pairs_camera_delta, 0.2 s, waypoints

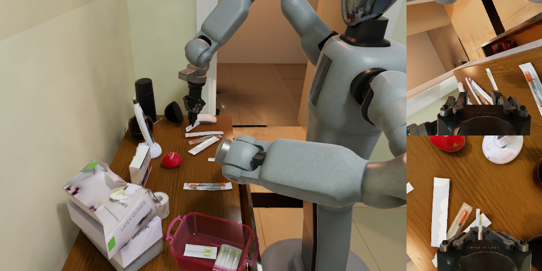R -47 -46 1250, -12 87 49, -79 -38 48, 9. L 88 52 961, 1 0 100, -42 91 1, 44. Camera 665, 0 -86 -51

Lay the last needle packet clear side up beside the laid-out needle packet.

R: position x=-1 y=-20 z=-12 rotation rx=+0.0 ry=-0.2 rz=+0.1 grip=-9 | L: position x=+0 y=-2 z=-1 rotation rx=+0.9 ry=+0.1 rz=+0.1 grip=+1
